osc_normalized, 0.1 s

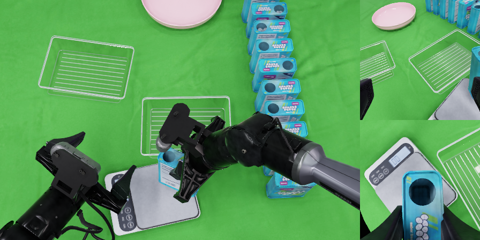R 254 9 157, 13 47 -87, 86 -49 -14, 34. L 271 138 204, 75 -48 -46, -59 -79 -14, 98. Camera 12 29 948, 38 -3 -92, -8 -100 0

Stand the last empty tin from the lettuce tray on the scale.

[-0.013, 0.058, -0.058, 0.004, -0.033, 0.045, 0.46, -0.029, 0.056, 0.055, -0.007, 0.072, 0.067, -0.99]
